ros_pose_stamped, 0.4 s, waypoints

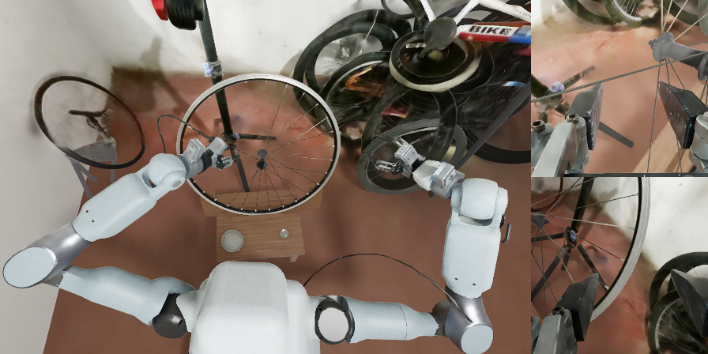R 491 -346 487, 72 58 -38, 70 -56 45, 62. L 523 109 349, 61 -48 -63, -67 -74 -9, 45. Camera 69 -32 1130, 42 2 -91, 5 -100 0
right_pose: {position: {x: 0.4909, y: -0.3457, z: 0.4874}, orientation: {x: -0.688, y: -0.468, z: -0.553, w: 0.047}}
right_gripper: {position: 0.0618}
left_pose: {position: {x: 0.5234, y: 0.1092, z: 0.3488}, orientation: {x: 0.834, y: -0.343, z: 0.415, w: 0.117}}
left_gripper: {position: 0.0450}

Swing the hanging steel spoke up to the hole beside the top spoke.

right_pose: {position: {x: 0.5052, y: -0.3209, z: 0.4947}, orientation: {x: -0.673, y: -0.490, z: -0.553, w: 0.033}}
right_gripper: {position: 0.0621}
left_pose: {position: {x: 0.5517, y: 0.0986, z: 0.3919}, orientation: {x: 0.834, y: -0.339, z: 0.420, w: 0.114}}
left_gripper: {position: 0.0453}
